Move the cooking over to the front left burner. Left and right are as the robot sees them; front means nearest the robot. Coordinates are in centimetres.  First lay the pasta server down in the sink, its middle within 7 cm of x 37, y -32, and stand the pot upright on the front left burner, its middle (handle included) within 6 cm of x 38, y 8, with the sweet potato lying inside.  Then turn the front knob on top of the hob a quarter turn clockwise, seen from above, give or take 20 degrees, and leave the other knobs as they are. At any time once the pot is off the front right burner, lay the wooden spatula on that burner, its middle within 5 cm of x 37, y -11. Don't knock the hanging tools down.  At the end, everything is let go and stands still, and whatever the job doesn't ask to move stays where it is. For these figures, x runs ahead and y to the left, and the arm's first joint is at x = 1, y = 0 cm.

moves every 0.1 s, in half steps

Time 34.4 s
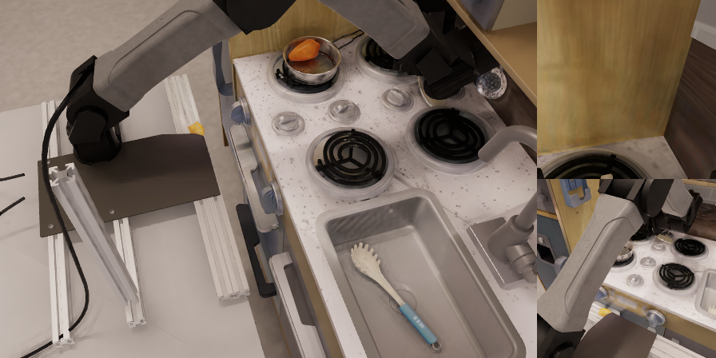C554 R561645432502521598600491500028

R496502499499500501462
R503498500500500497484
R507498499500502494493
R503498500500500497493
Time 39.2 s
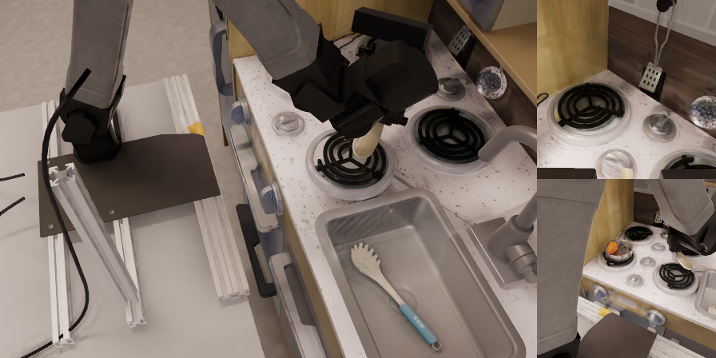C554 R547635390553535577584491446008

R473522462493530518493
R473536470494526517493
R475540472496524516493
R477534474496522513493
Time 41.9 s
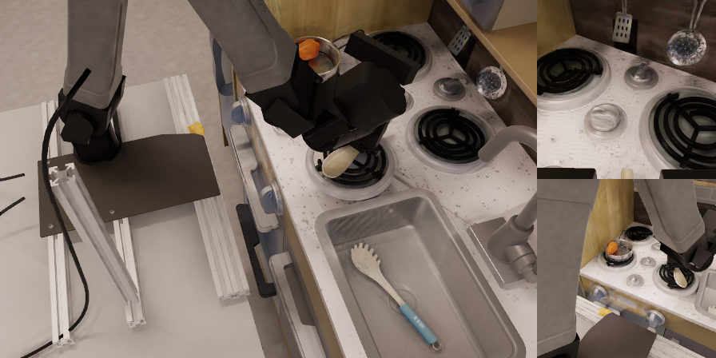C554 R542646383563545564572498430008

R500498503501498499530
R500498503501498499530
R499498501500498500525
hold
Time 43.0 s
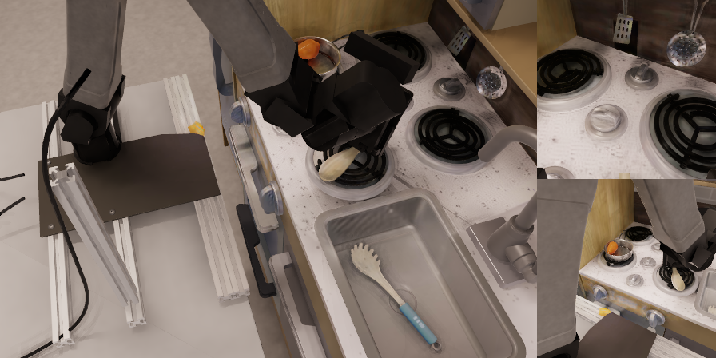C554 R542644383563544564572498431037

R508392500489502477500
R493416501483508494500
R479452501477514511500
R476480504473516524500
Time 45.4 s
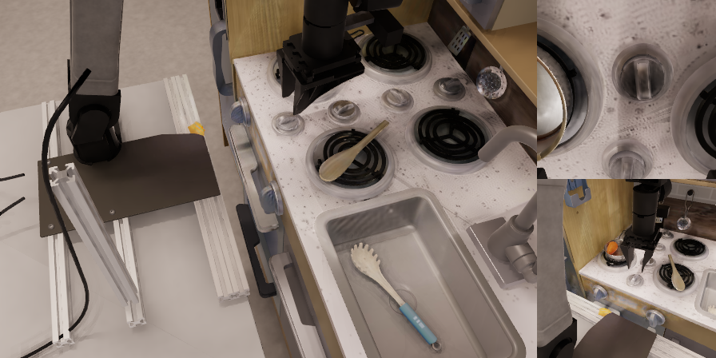C554 R507642390501600502540501408037

R493530499493502504500
R496526499494502503500
R499526499
R497526500
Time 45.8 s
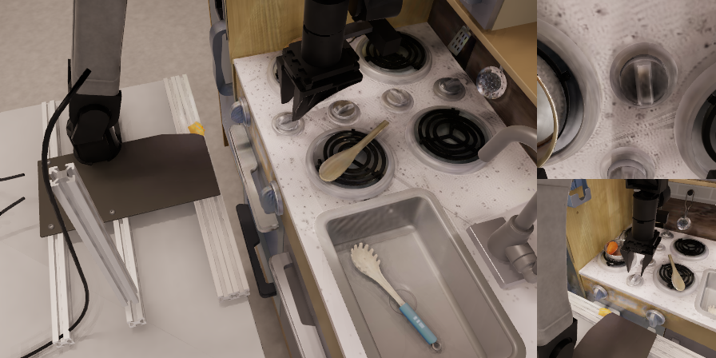C554 R507645390500600501539501408037

R496526499
R496522499
R496516499
R497512500
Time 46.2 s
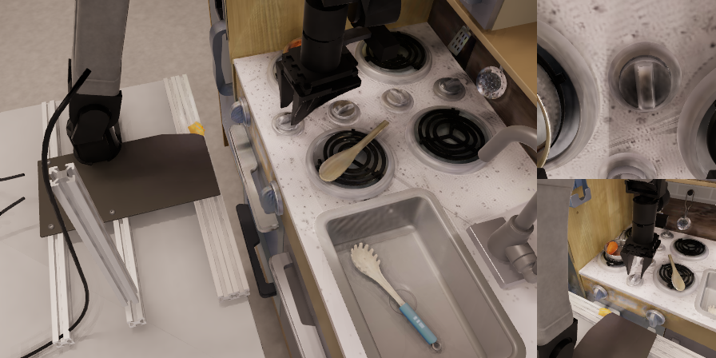C554 R507647390500600501539501408037

R497510500
R497510500
R496508499
R499504499
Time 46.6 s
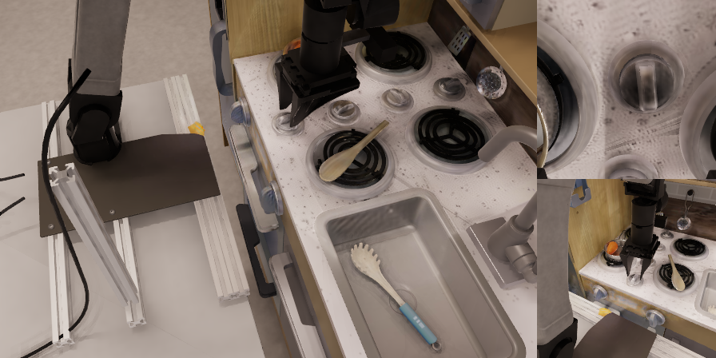C554 R507648390499600500539500408037

hold
hold
hold
hold
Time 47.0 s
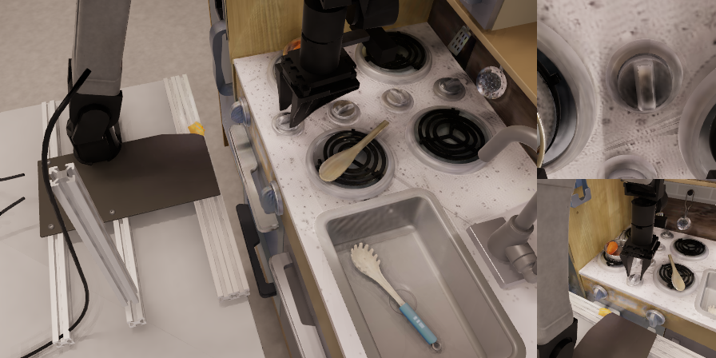C554 R507648390499600499539499408037

R501500501501500499464
R501500501501500499464
R500500500500500500478
R499500499500500500492
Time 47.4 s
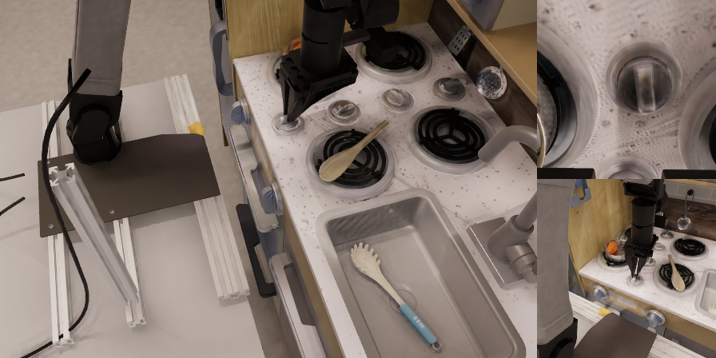C554 R507648390500600499539499408009

R499500499500500500492
R499500499500500500492
R499500499500518500492
R499500499500538500492
R499500499500574500492
R499500501503604500492
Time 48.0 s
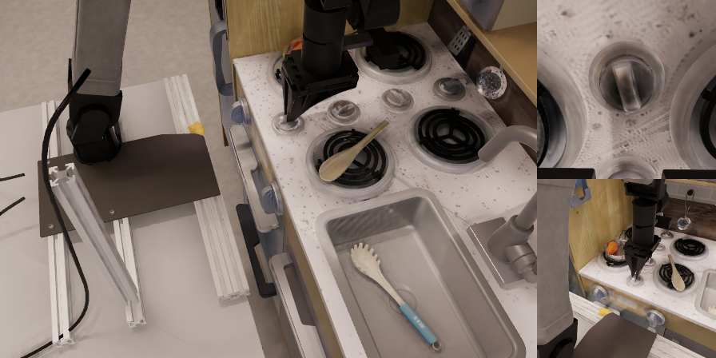C554 R507648390500600497521497402009

R497500503504630501492
R497500503506646500492
R497500503506652500492
R496500504504654501492
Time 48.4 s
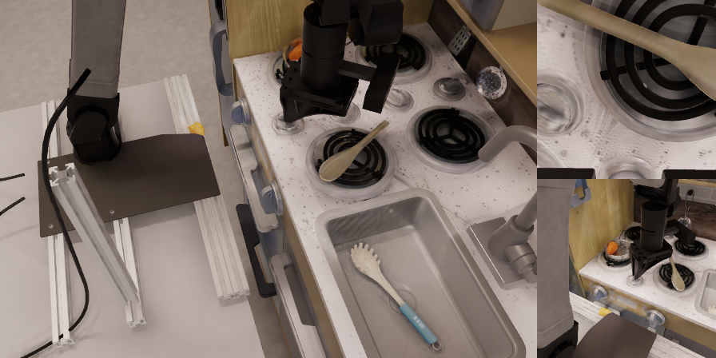C554 R507648389500600498454499411009

R497500506504640501492
R497500506504624501492
R497500506504598501492
R499500504503578503492
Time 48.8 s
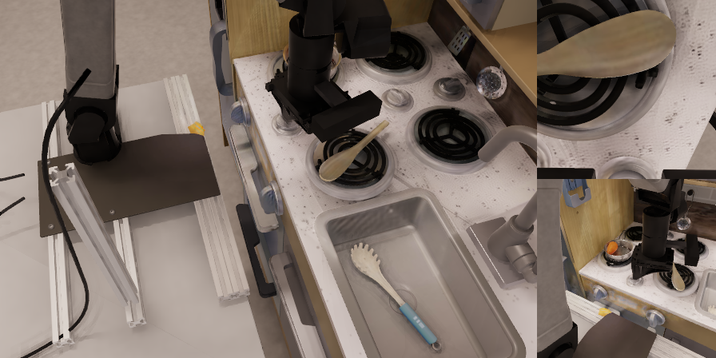C554 R507648389500600499413499452009

R500500503503550503492
R500500503504530501492
R500500503504518501492
R499500504506512500492
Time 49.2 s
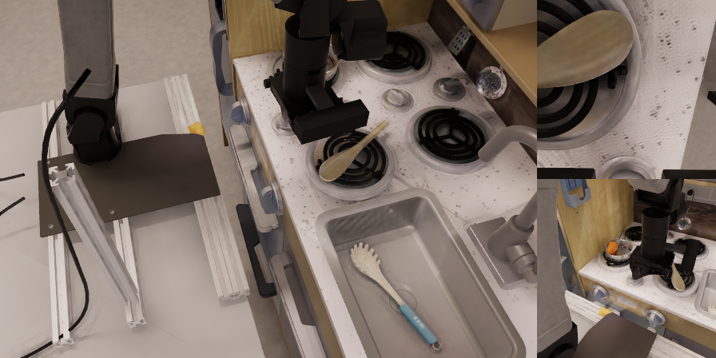C554 R507648389499600498407498464009

R499500504504508499492
R499500504504506499492
R499500504504504499492
hold
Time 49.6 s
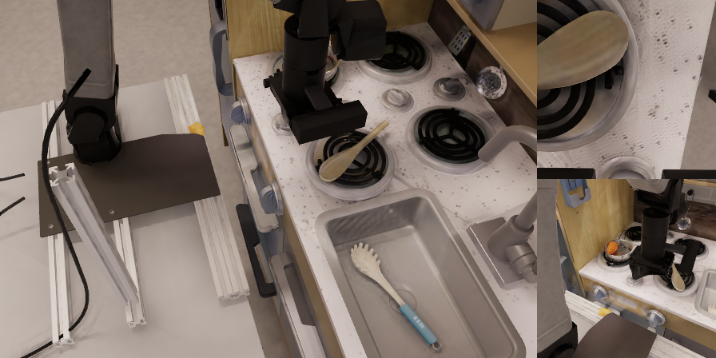C554 R507648389499600498406498466009

hold
R499500504504504501526
R499500504504504501526
R500500503506504500522
hold
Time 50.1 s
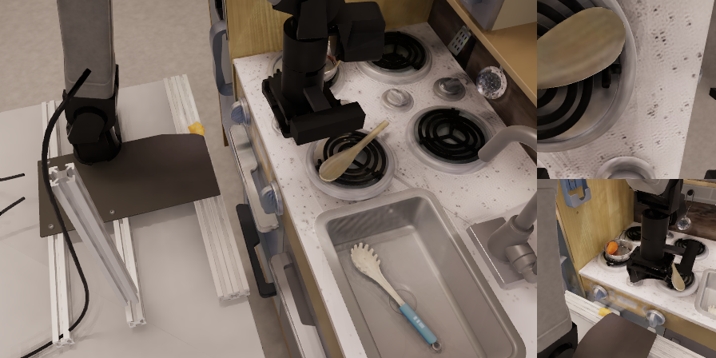C554 R507648389499600499406499467034

R501496501
R501496501
R501496501
hold
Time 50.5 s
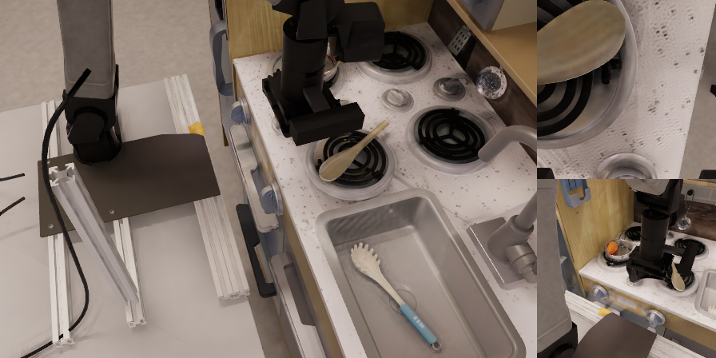C554 R506648390499600501406499467032

R507480499499500493500
R511464500500500486500
R516428499502500473500
R520400497503500463500
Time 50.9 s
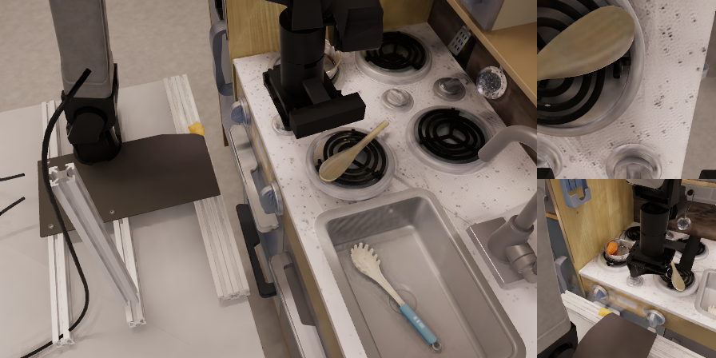C554 R508642390507600502406507467032

R490392490502500470500
R459398484500500483500
R453422481499500493500
R466440483499498493500
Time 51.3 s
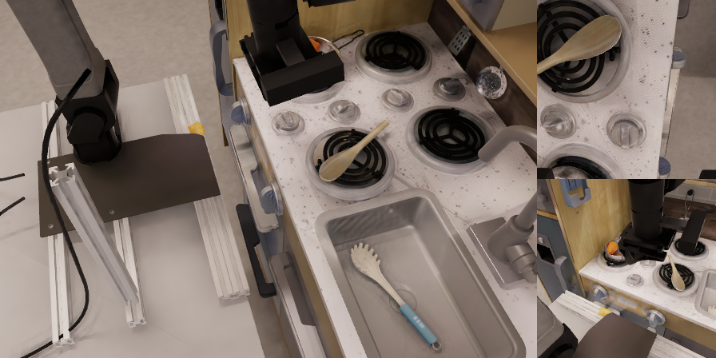C554 R503628389515599502406515468032

R486464489499498493500
R499476493499496493500
R503484494499496493500
R504486496
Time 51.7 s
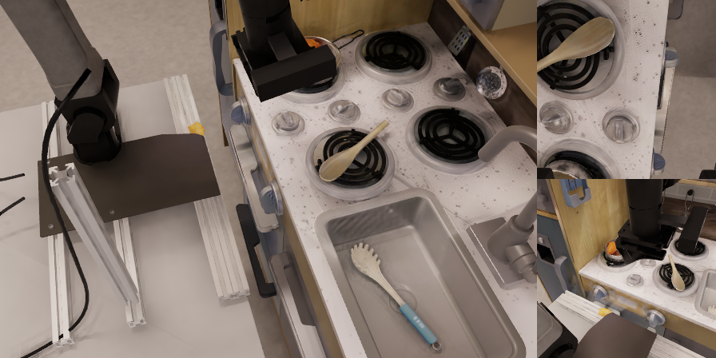C554 R500626388515599502406515468032

R504486496
R503486494
R504488496
R504490496
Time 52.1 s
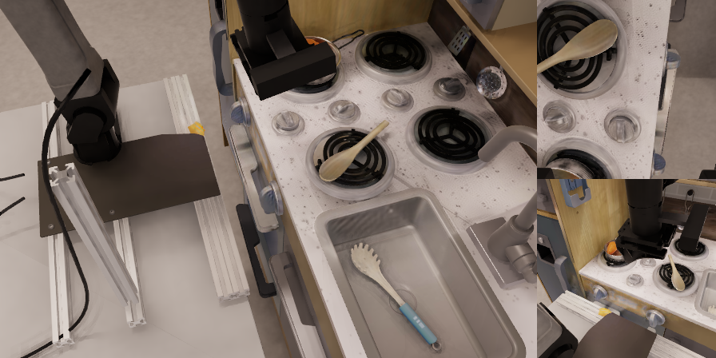C554 R500625388517599502407517467032

R504494499
R504494499
R504494499
R504496499
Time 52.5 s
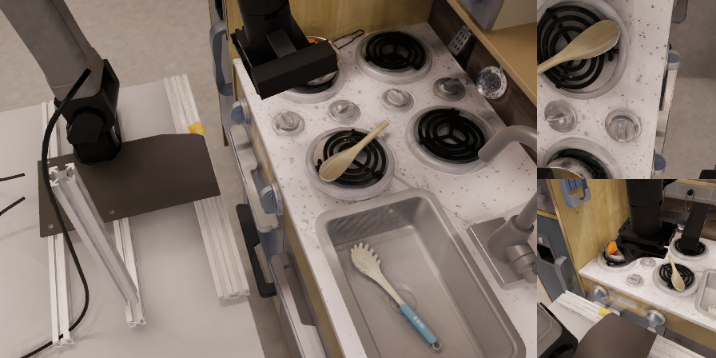C554 R501624387517598502407517467032

hold
hold
hold
hold
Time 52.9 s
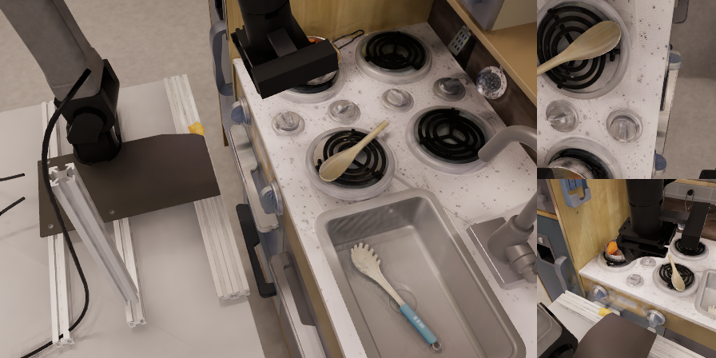C554 R501624387518598502407517467032

hold
hold
hold
hold
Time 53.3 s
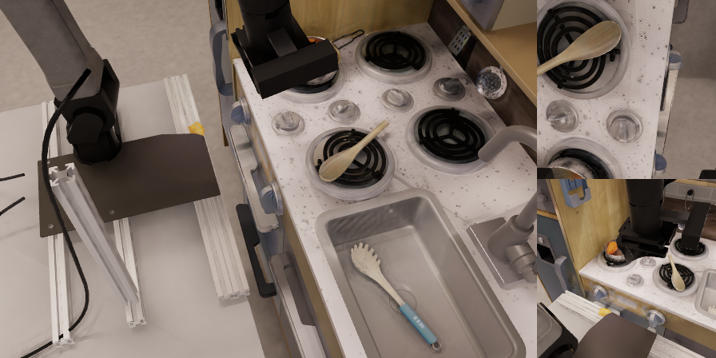C554 R501624387518598502407517467032

hold
hold
hold
hold
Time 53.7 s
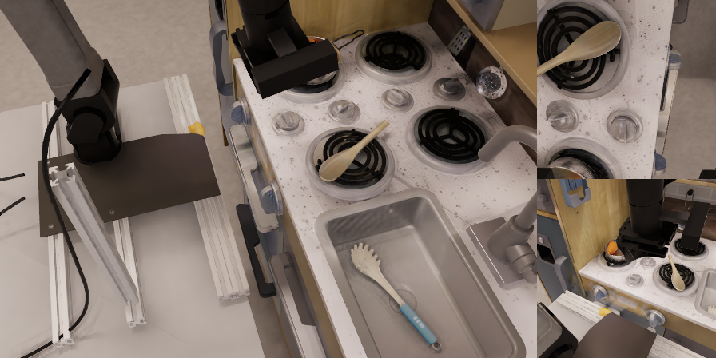C554 R501624387518598502407517467032

done
